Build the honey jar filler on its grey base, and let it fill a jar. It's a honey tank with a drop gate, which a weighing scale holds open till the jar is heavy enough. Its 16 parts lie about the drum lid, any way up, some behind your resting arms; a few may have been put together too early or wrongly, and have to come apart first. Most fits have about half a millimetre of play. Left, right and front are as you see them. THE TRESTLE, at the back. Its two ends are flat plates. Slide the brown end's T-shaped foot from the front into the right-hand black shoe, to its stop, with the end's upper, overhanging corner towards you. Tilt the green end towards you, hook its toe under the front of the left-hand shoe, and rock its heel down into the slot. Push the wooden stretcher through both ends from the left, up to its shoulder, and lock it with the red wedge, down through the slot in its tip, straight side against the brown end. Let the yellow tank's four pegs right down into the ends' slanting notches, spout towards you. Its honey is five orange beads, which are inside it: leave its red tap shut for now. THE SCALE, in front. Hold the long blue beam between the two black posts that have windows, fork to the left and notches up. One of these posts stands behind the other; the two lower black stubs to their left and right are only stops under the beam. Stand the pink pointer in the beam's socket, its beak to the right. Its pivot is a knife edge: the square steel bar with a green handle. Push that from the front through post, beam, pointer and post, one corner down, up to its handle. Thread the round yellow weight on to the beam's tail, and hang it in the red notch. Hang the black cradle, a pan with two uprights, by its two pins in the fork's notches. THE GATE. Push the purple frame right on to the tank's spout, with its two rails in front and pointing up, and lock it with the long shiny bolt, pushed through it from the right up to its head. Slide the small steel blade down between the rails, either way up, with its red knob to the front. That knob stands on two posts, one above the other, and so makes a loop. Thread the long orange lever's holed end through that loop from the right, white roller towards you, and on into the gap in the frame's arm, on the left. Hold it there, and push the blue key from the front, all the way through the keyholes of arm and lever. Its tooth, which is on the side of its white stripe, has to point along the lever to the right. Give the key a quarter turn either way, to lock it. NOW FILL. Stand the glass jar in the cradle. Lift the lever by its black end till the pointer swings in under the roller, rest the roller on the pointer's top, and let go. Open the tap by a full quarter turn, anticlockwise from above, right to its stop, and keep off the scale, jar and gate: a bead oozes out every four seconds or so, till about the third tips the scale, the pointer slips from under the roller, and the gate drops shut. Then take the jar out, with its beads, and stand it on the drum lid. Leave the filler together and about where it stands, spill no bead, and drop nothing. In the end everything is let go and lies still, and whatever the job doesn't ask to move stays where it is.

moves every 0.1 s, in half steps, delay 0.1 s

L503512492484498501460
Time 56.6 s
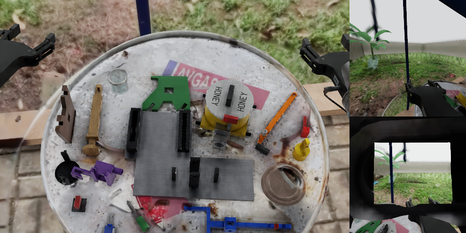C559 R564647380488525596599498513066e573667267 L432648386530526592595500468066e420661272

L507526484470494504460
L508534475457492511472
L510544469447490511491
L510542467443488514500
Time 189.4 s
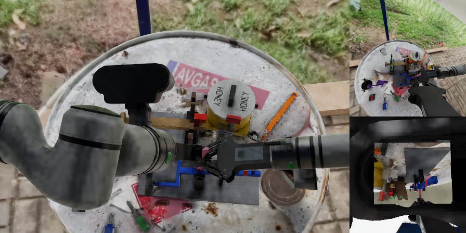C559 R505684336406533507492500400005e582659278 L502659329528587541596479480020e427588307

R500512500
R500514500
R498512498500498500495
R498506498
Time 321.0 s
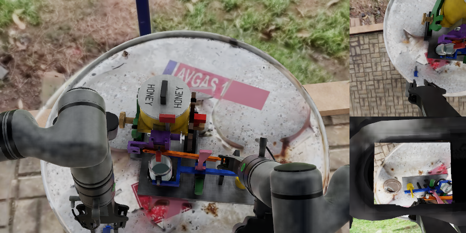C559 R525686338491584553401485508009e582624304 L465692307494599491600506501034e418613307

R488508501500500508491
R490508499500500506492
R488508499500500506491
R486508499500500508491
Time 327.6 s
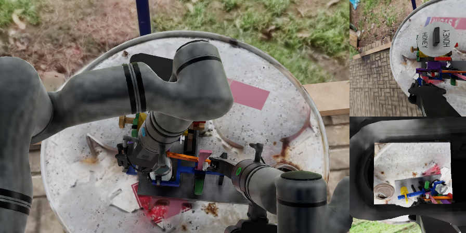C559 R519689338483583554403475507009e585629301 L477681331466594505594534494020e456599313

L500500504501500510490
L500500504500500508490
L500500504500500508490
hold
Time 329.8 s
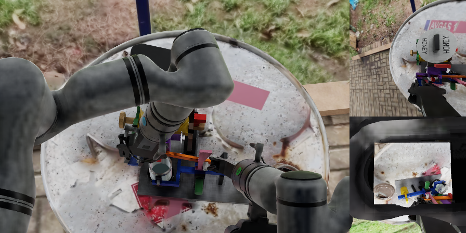C559 R520689338483583554403475507009e585629301 L477681335470595505595530492020e453599313

L500500500496498460490
L500500500496498460490
L500500500496498460490
L500500500496496460490
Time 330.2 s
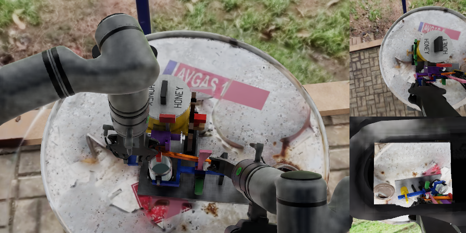C559 R520689338483583554403475507009e585629301 L478681335501600502600499491020e430601310

L500500500498496460490
L500500500498498460490
L500500500496498460490
L500500498496496460490
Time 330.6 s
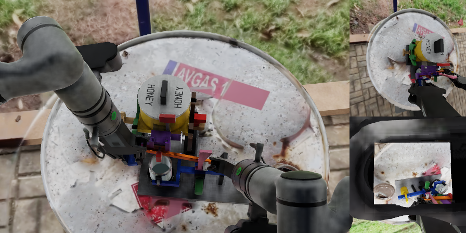C559 R520689338483583554403475507009e585629301 L478681335529596500595471490020e413607303

L500500498496496460490e445556455
L500500498496498460490e455560457
L502502498494498460490
L502500498494496460490
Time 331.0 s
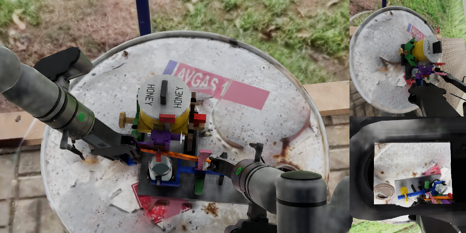C559 R519689338483583554404475507009e585629301 L478680335554584498583446490020e403618294

L502500498494496460490
L502500498494498460490
L502500498494498462490
L504500498494498462490
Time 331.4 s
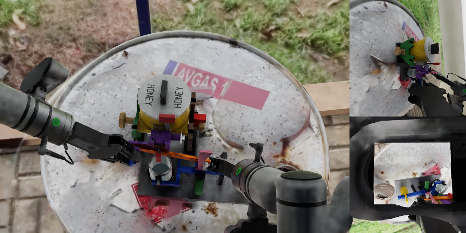C559 R519689338483583554404475507009e585629301 L478680335575566496565425492020e401628288

L504500498494498460490
L504500498494498460490
L504500498494498466490
L504498498494500472490
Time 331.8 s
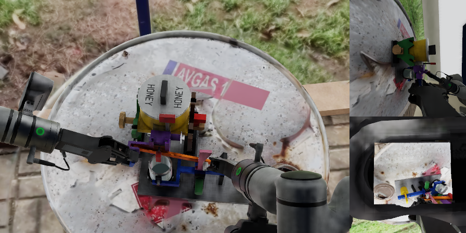C559 R519689338483583554403475507008e585629301 L478680335590543495543410495020e404636287

L502498498497500486490
hold
hold
hold
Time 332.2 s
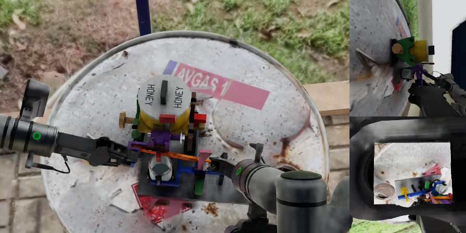C559 R520689338483583554403475507008e585629301 L479680335592538494538407496020e406638288

L502498500500500500514
L500498500500500500511
L500500500500500500508
hold
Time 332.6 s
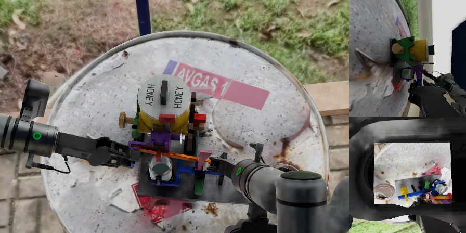C559 R519689338483583554403475507008e584628302 L479680335592538494538407496029e406638288

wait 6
R502492500500500494492 L490494501
R502484500499500488492 L478488501
R502474500499500482492 L468482504
R502470500499500480492 L464478504
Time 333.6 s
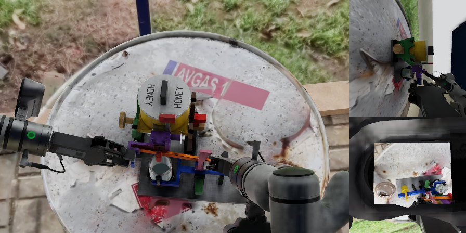C559 R520686338489584553402482508008e579625304 L475678335592538495538407496029e406637289

R500468500499500480492 L468480504
R500468500499500480492 L474482504
R498480500499498488492 L488488501
R498492500 L498494500
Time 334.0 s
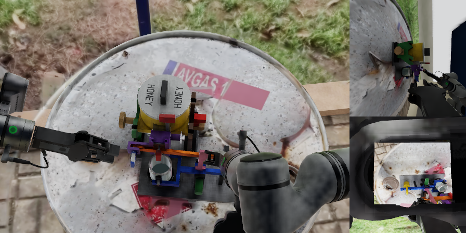C559 R520681338499585552400494508009e571619308 L470676336592538495538407496029e405634290

hold
hold
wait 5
R500492500496500494492
R498484500489500489492
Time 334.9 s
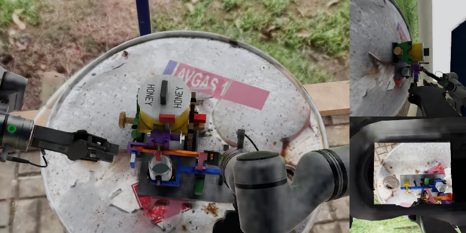C559 R520680338501586551400497507009e568617308 L470675336592538495538407496029e405633291

R498474500491502485492
R498468498495502480492
R494466498499500478492e442438504
R492466500499500478492e442434498
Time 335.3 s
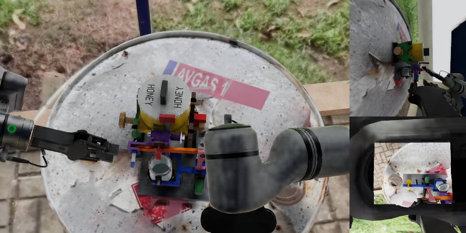C559 R520674338513588546401510508009e559610309 L470675336592538495538407496029e405633291

R490464501499498476492
R490464501499500476492
R490472499499500480492
R492476499499500484492e457458485
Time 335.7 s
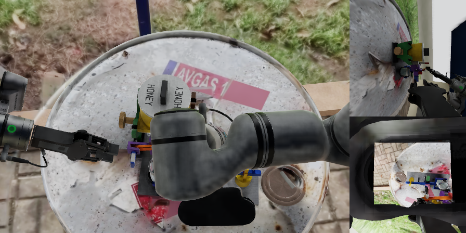C559 R518667338526586545403525508008e549601308 L470675336592538494538407496029e405633291

R496488500500500492492e477466489
R496494500
hold
hold
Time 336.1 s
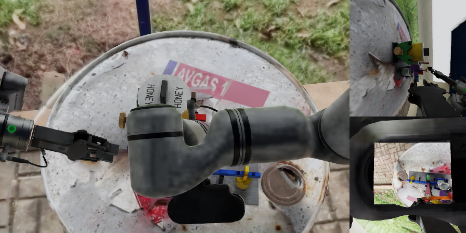C559 R518665338530584545405530507008e545596306 L470675336592538494538407496029e405633291

R502504500500500502492
R504508500500500504492
R504510500500500506492
R502510500500500506492
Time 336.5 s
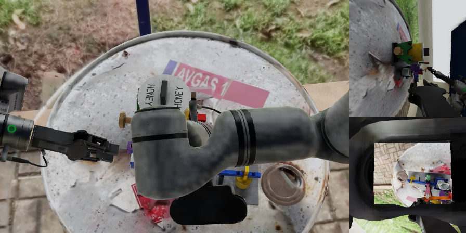C559 R518666338528585545404528507008e546596306 L470675336592538494538407496029e405633291

R502508500e514482499
R502506500500500504492e512478499
hold
hold
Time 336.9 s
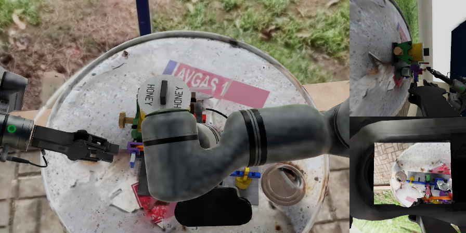C559 R518667338526585546404525507008e548594307 L470675336592538494538407496029e405633291

hold
hold
R500502500500500500514
R500502500500500500511
R500500500500500500508
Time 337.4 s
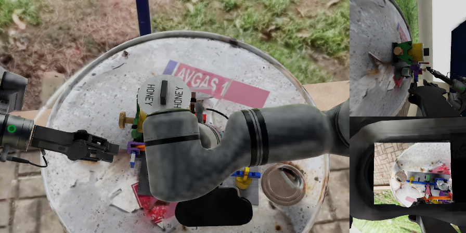C559 R518667338525585546403525507018e549594307 L470675336592538494538407496029e405633291

hold
hold
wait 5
R496476494498498498500 L502484504489490509494
R491454489496494496500 L506468506475482520494
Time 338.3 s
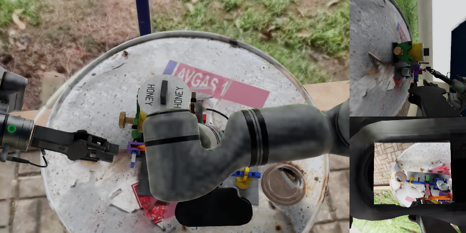C559 R518666337526586545404526506018e549593307 L471674336592540495540408502028e403631289

R501464490483472491500 L509466513468468530500
R517486491469452484500 L515470517460460539500
R536514496459436481500 L525476522461454543500
R544532495451424479500 L536478532461448545500
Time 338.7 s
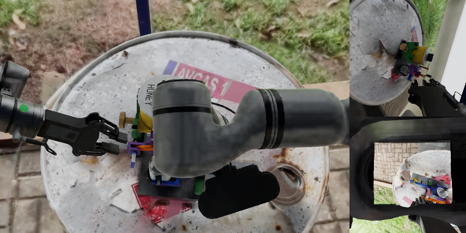C559 R521663335522591535413535465018e554591307 L475667338579562503554428543024e397621286

R550540497449422483500 L542466535464444540500
R546540497451420489500 L544454537470444540500e546402561
R546538497456422495500 L544450535476442538500e568404566
R544536495456426499500 L544452529478440537500
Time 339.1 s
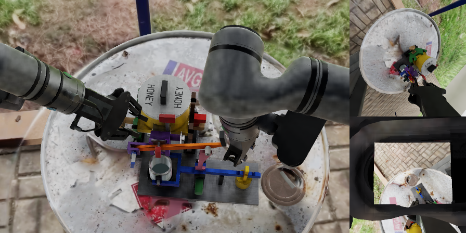C559 R531671334518598512459519411018e564595308 L484660345554583513539462584024e404601295

R536530498466442502500 L534464524484444533500
R528524496474454504500 L531474520488448529500
R512512497486476503500 L523504515485468521500
R502504500 L523520513485488511500
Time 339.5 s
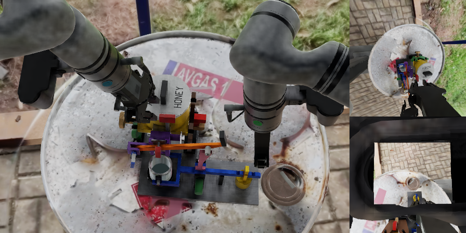C559 R536676333515599500491501400018e569599308 L489656348532593517512478597024e419589304

L508522505490494507500
L506508500
hold
hold
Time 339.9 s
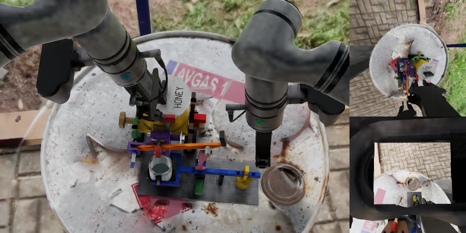C559 R537676333515599499491500400018e569599308 L491658350528595513509484598024e427589308

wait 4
L502508502496500500500
L504516504494498500500
L510526501490500501500
L514532501486500503500
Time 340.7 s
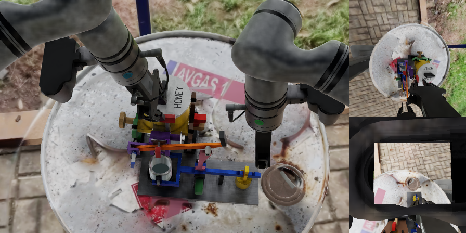C559 R536676333515599499492500400018e569599308 L491661351527596510508487599024e430591309

L514536499484500503500
L518536497484502501500
L514530495488500501500
L512524493490500501500
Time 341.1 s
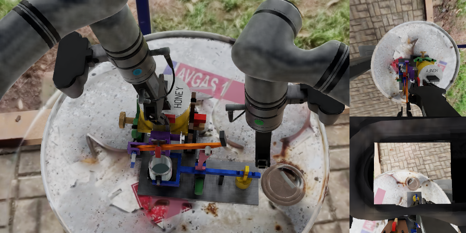C559 R536676333515599499492500400018e569599308 L493668351525597501508497600024e438594312

L506512498
L504504498
hold
hold
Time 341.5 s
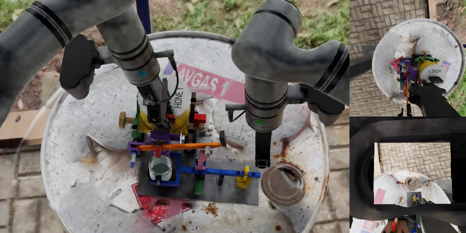C559 R536676333515599499492500400018e569599308 L494670351524597498508500600024e440596312

L502500498500500498476
L502500498500500498476
L500500502500500500487
L500498500500500500493
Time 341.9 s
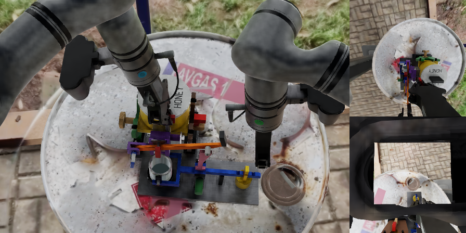C559 R536676333515599499492500400018e569599308 L494670351525597498508500600008e440596312

L500498500502500500493
L500500500502500500493
hold
hold
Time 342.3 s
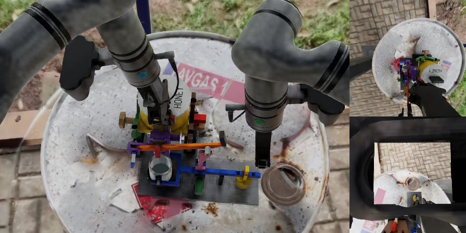C559 R536676333515599499492500400018e569599308 L494670350525597498508499600008e439596312

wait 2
L500498502500488500493
L500498502500476500493
L498500500500470500493
L498500502500464500493
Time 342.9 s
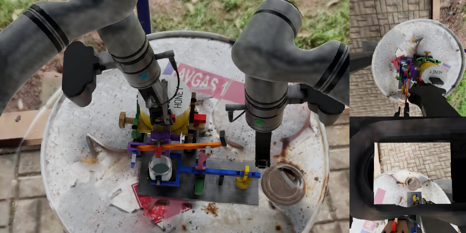C559 R536676333515599499492500400018e569599308 L494670351525597501496500600008e438595312

L498498502502464500493
L498498500502464500493
L498500502500464500493
L498500502500464500493
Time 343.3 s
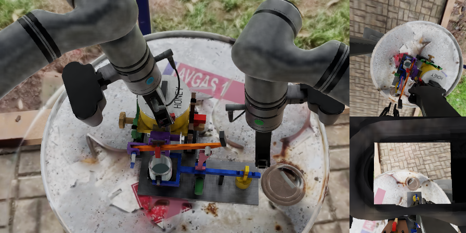C559 R536676333515599499492500400018e569599308 L494670351523597509464500593008e434593311

L500498500502464500493
L500498500502464500493
L500498502502464500493e500500500
L500500502500464500493e504502502
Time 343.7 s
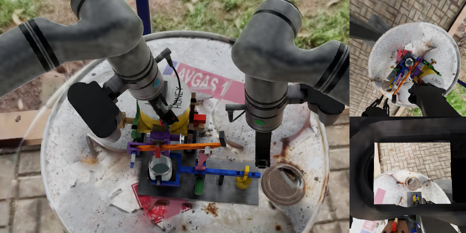C559 R536676333515599499492500400018e569599308 L494670351520597516438500579008e433591310

L500500500500466500493
L500500500502466502493
L500500500502464502493
L502500500500464500493
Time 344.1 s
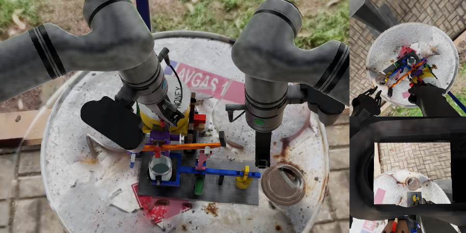C559 R536676333515599499492500400018e569599308 L494670351515597521419500558008e435590310

L502498500500466500493
L500500500500466502493
L500500500502464502493
L502500500502464502493
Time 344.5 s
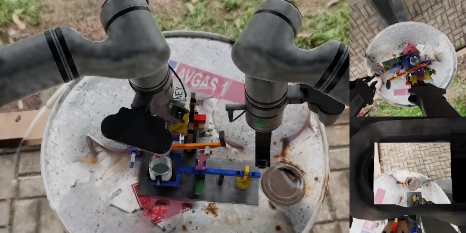C559 R536676333515599499492500400018e569599308 L494670351508597524406500533008e439589310

L502500500500466502493e524506504
L500500500500464500493e524508504
L500500498500470500493
L502500500500478502493
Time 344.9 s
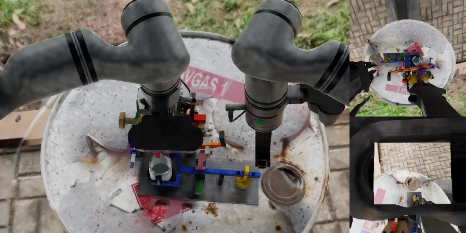C559 R536676333515599499492500400018e569599308 L494670351502597525400500508008e443589311

L500500498500488502493
hold
hold
hold
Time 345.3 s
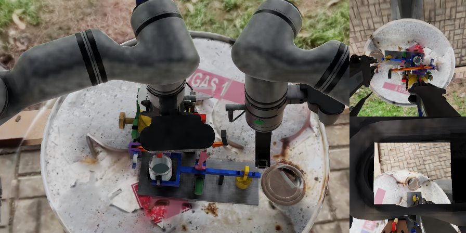C559 R536676333515599499492500400018e569599308 L494670351501597526400500503009e445589311

L498500500500498500514
L498500500500500500514
L500500500500500500511
hold
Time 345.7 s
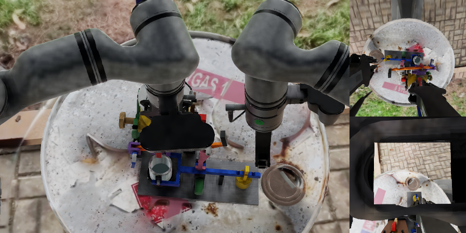C559 R536676333515599499492500400018e569599308 L494670351500597526400500502021e445589311

hold
hold
hold
hold
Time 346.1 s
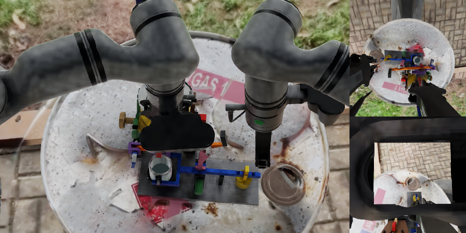C559 R536676333515599499492500400018e569599308 L494670351500597526400500502021e445589311

hold
hold
hold
hold
